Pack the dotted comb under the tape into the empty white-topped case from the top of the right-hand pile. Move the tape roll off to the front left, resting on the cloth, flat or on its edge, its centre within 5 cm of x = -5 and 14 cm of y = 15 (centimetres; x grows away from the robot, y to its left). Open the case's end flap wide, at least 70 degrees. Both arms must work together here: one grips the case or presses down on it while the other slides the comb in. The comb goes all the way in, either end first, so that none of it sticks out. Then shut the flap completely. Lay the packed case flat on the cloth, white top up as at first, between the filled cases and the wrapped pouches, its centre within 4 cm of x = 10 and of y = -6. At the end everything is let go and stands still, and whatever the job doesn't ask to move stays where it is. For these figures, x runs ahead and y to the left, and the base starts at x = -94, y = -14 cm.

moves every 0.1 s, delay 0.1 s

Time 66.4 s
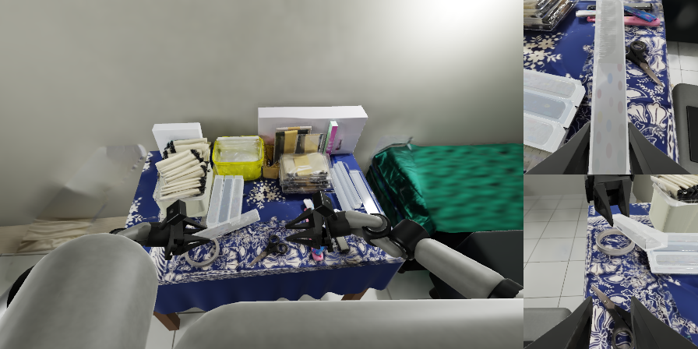C546 R521636334405530500500500600040e607587260 L470646339586542528529504404029e426589243

R536493499500500499516 L513500508501487494490
R535492498500500499515 L514499509501486493490
R529494498500500499509 L512499507501489494490
R521496498500499499507 L514500507500488495490
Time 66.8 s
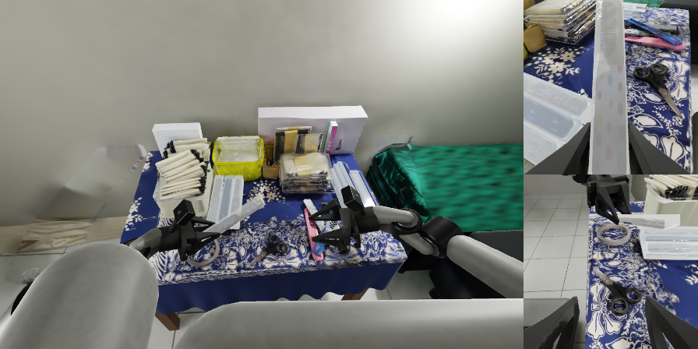C546 R534632335405531500500499600055e613581258 L475646343584533544545504411029e431593239

R516496498499499500506 L517500510499484495490
R511498500 L520500510496483499490
R505500500 L521503508492484503490
R501502500 L519502509491485506490
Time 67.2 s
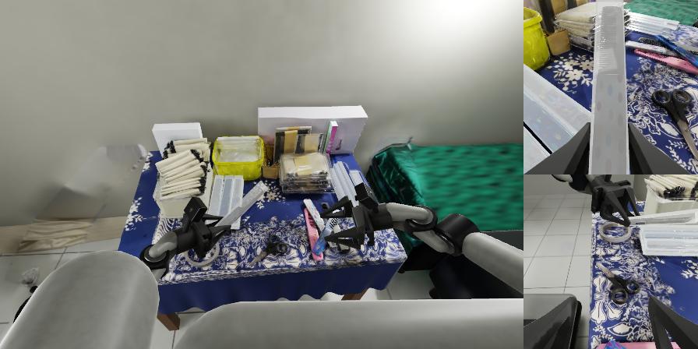C546 R538630334405531499499499600060e615579258 L482645348572534561565498424029e435597235

L518501510491485506490
L518500510491484506490
L517499512492484507490
L517498513493484507490
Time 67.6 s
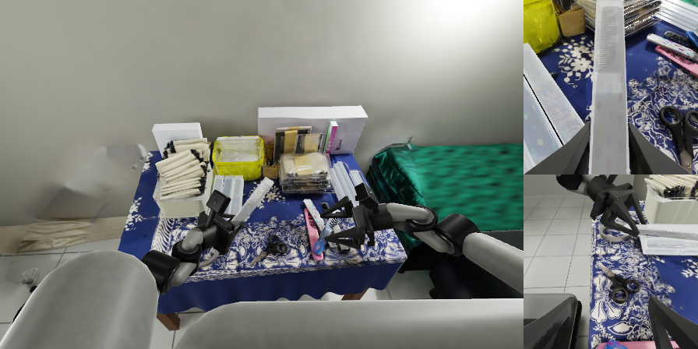C546 R538631334405531499499499600060e615579258 L490647351553549569581495441029e441601236

L517497513492484506490
L517497513492484506490
L517496514493484506490
L515498514493484506490
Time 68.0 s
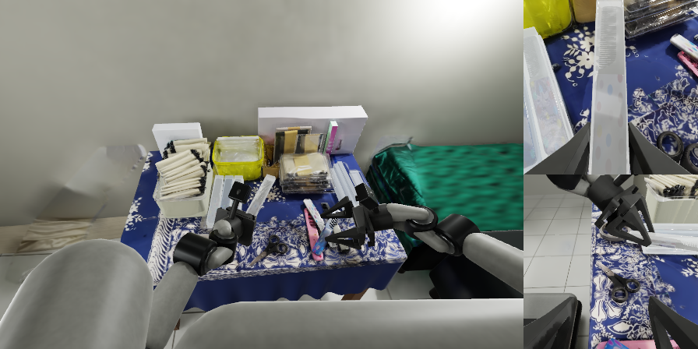C546 R538631334405531499499500600060e615579258 L497647355533561573592496462029e452606242

L514502512492484506490
L512506510493486506490
L512508509494489505490e549508511
L507516508496494503490e539506504
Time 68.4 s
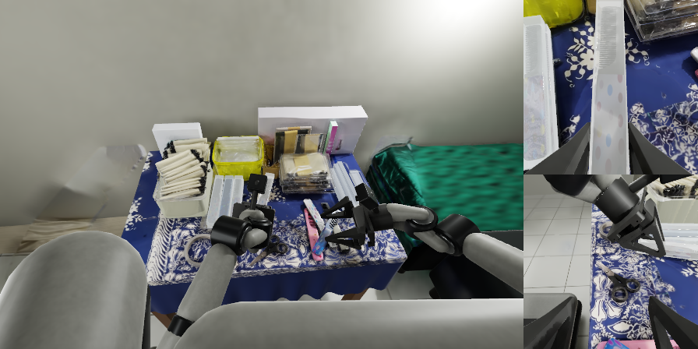C546 R538631334405531499499500600060e615579258 L501649360512569571598503481029e467610248

L508520504498498499490
L505522501
L501511502
L500507503e516502495
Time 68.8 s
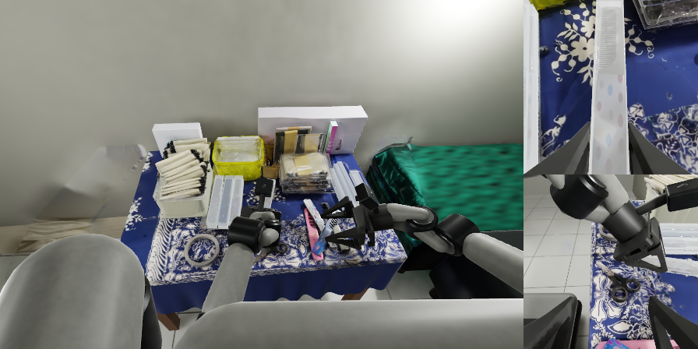C546 R538631334405531499499500600060e615579258 L504657360512572568598501482029e476612249

L499507504e519502494
L501510501
L500509500
L497505502
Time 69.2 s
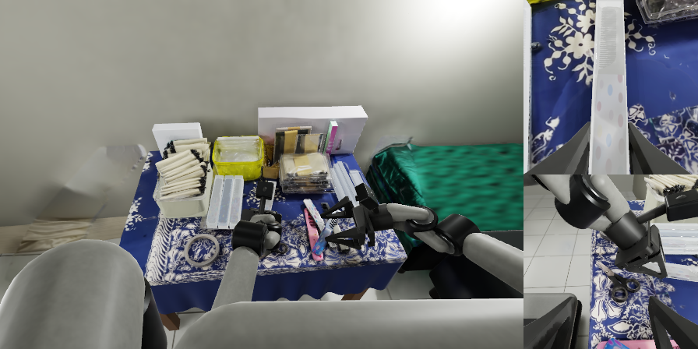C546 R538631334405531499499500600060e615579258 L504660361512571569598501482029e480612248

L498505502e510500497
L499506502e512500497
L500507500
L500505500
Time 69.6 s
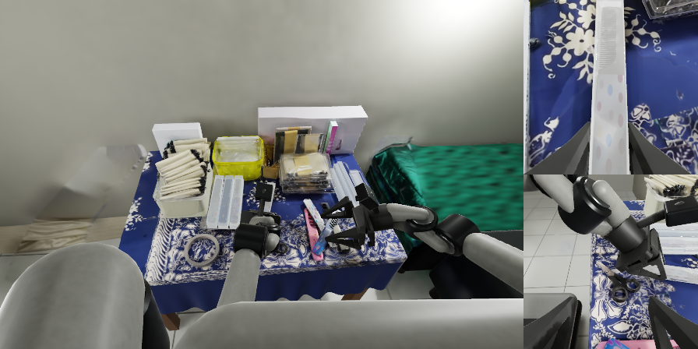C546 R538631334405531499499500600060e615579258 L505662361512571569598500482029e482612248

L498502501
L498502501
L498502501
L498501500
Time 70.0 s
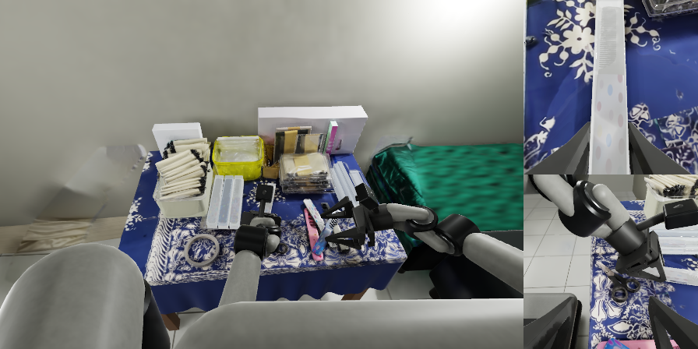C546 R538631334405531499499500600060e615579258 L505662361512571570598500482029e482612248

hold
hold
L499501500500500500514
L499501500500500500514
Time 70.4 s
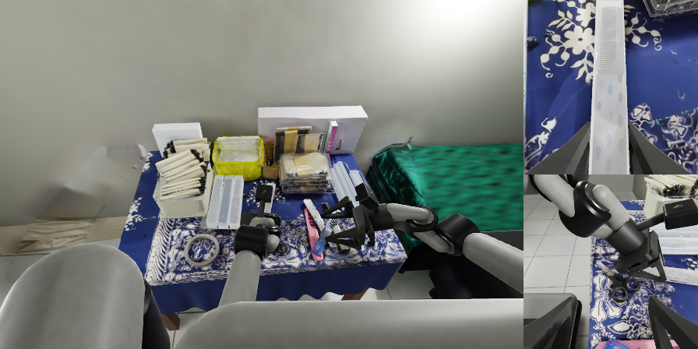C546 R538631334405531499499500600060e615579258 L504662361512571570598501482029e482612248

L500501499500500500513
L502500499
L502500499
hold
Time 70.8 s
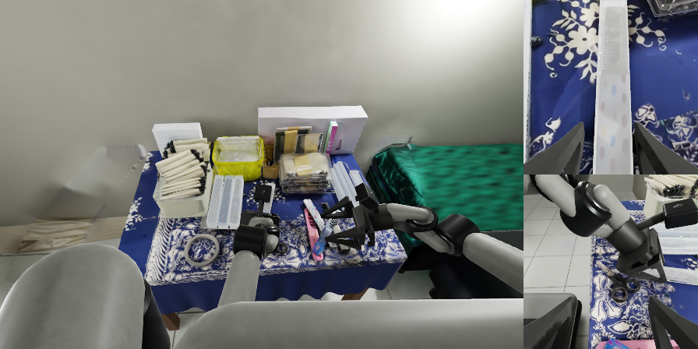C546 R538631334405531499499500600060e615579258 L503662361511571570599501483041e482612247

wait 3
L500490497
L499480494
L496469491500502501505
L491465488499505501505
L487463484499509501513
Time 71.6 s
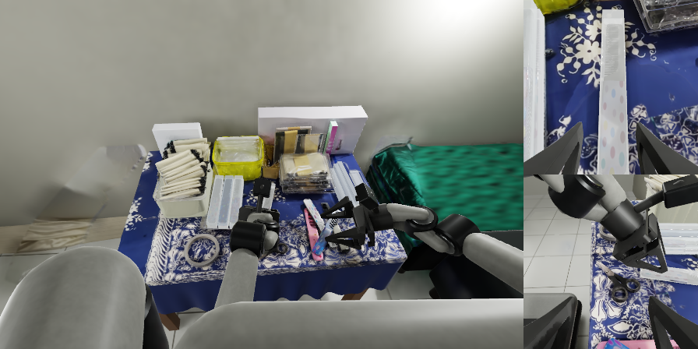C546 R538631334405531499499500600060e615579258 L501649358514570570598501479047e477612244

L486460483499512501511
L488469486499510502511
L490477492500507502506
L493490496499504501500
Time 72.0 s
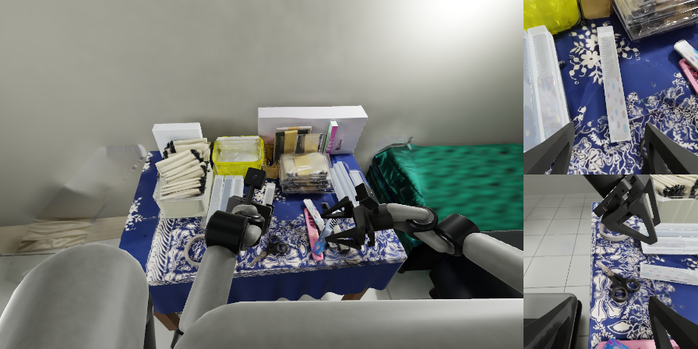C546 R538631334405531499499500600060e615579258 L499639353523570568595501468059e469611242

L496497499
L499498500
hold
hold
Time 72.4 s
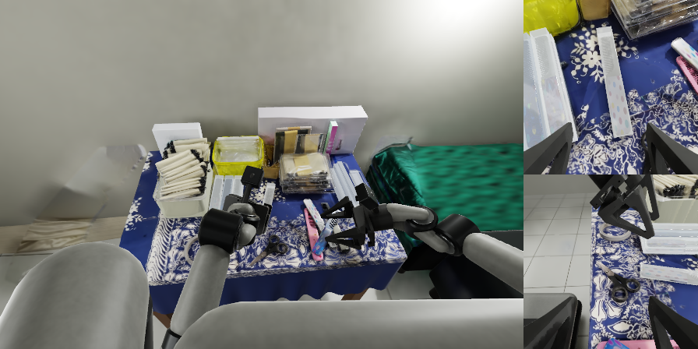C546 R538631334405531499499500600060e615579258 L498638352523570567594501466059e467611242

hold
L499499501
hold
hold
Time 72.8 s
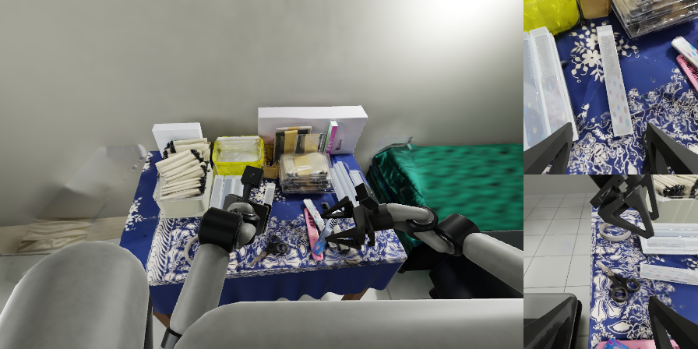C546 R538631334405531499499500600060e615579258 L498638353523571567594501466059e467611243

hold
hold
hold
hold
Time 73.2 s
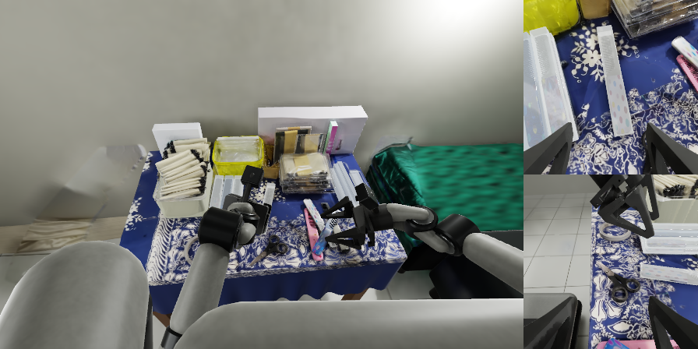C546 R538631334405531499499500600060e615579258 L498638353523571567594501466059e467611243

hold
hold
hold
hold
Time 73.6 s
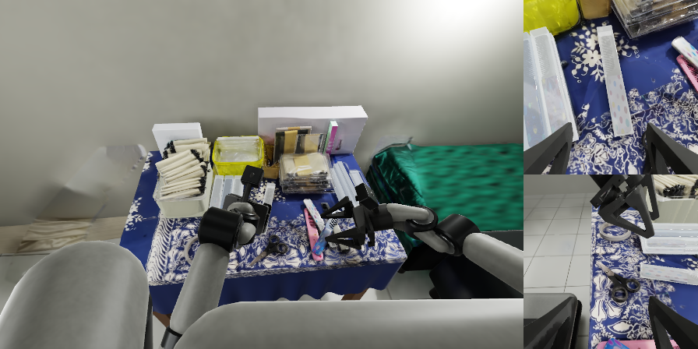C546 R538631334405531499499500600060e615579258 L498638353523571567594501466059e467611243

hold
hold
hold
hold
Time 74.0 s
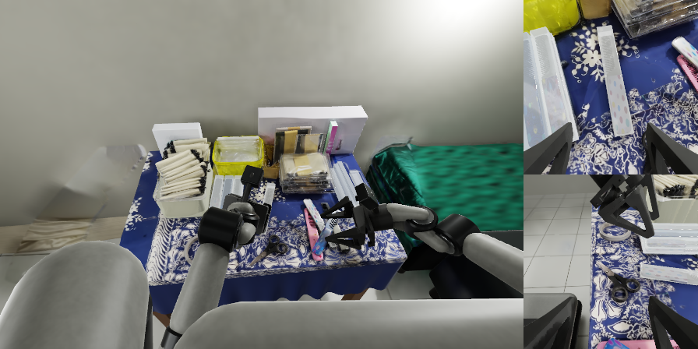C546 R538631334405531499499500600060e615579258 L498638353523571567594501466059e467611243

done
